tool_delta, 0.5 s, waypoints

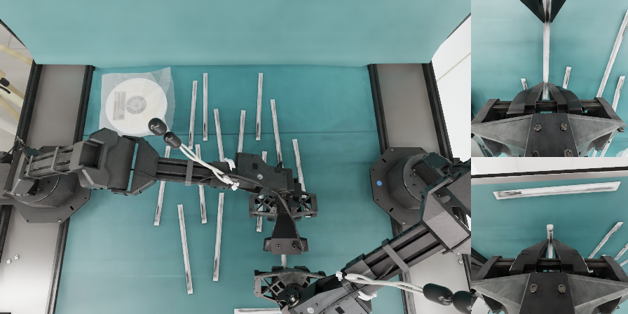R 112 751 -57, 1 98 21, -100 0 1, 7. L 115 751 74, 10 97 -21, -99 10 0, 7. Camera 796, 0 96 29, 100 1 0

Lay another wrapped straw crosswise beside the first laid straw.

R534463485486499434498 L561540501514493434498
